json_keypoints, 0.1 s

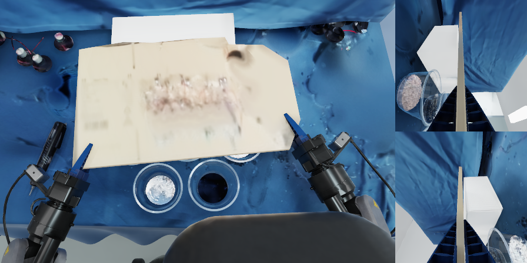R 400 -223 150, 91 41 -1, -1 0 -100, 8. L 341 284 149, 92 -38 0, 1 0 100, 9. Camera 144 21 899, 30 -1 -96, -4 -100 0
{"right": {"points": [290.8, -273.0, 150.6, 400.1, -223.2, 164.0, 399.9, -223.3, 135.7]}, "left": {"points": [230.0, 330.0, 149.8, 340.9, 283.9, 163.8, 340.7, 283.9, 134.7]}}

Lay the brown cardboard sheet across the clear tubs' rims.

{"right": {"points": [276.4, -276.4, 150.1, 385.6, -226.7, 159.8, 385.6, -226.8, 139.8]}, "left": {"points": [214.8, 326.0, 149.3, 325.6, 279.9, 159.2, 325.5, 279.8, 139.2]}}
